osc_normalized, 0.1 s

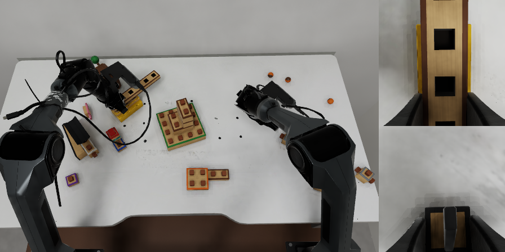R 441 -233 29, 30 -39 -87, -80 -61 0, 31. L 474 229 74, 17 -18 -97, -74 -67 -1, 31. Camera -1 4 850, 44 0 -90, -2 -100 -1

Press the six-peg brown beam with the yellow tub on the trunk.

[-0.002, 0.000, -0.018, 0.000, 0.000, 0.000, 1.00, 0.000, 0.001, -0.006, 0.000, 0.000, 0.000, 1.00]
